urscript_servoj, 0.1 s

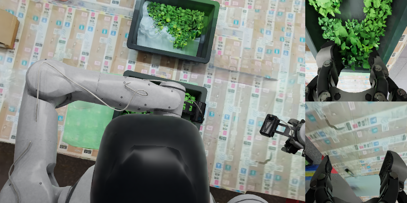R joints 39 18 -44 -117 -28 -54 76, 247 -459 162, 0 0 -100, 94 -34 0, 90. L joints 2 -82 10 -100 14 -3 -79, 279 -35 160, 0 0 -100, -100 9 0, 44. Camera 136 -7 1276, 16 2 -99, 11 -99 0
servoj([0.6861, 0.3057, -0.7601, -2.0463, -0.4906, -0.9364, 1.3299]) # right
rq_move(65) # right
servoj([0.0390, -1.4231, 0.1809, -1.7408, 0.2468, -0.0439, -1.3736]) # left
rq_move(161) # left

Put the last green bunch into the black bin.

servoj([0.0511, -1.6189, 0.2114, -1.5305, 0.2258, -0.0690, -1.3375]) # left
rq_move(255) # left
